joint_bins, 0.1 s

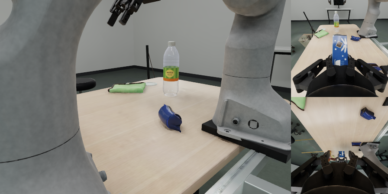R joints 11 -36 -3 -159 40 123 35, 337 -87 295, 2 57 -82, -100 5 1, 66. L joints -9 -6 27 -157 -55 114 105, 331 178 162, -2 -82 -57, -100 3 0, 47. Camera -239 281 256, 74 -61 -29, -64 -77 -1

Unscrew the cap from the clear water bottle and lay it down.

125 128 128 129 124 126 128 199 130 128 129 128 131 131 128 142
